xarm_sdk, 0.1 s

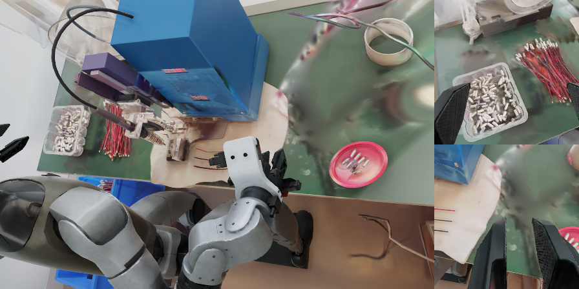R 131 -335 144, 76 6 -65, 17 -98 10, 20. L 170 278 195, 77 -30 -57, -37 -93 -2, 82. Camera -3 -550 722, 23 47 -85, 11 -88 -46
right.set_servo_cartesian([131.3, -334.7, 144.4, 171.0, -49.1, 16.4])
right.set_gripper_position(205)
left.set_servo_cartesian([169.6, 277.8, 195.0, -178.5, -55.5, -23.2])
left.set_gripper_position(850)

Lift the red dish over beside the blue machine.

right.set_servo_cartesian([124.2, -345.9, 134.1, 167.7, -47.7, 16.4])
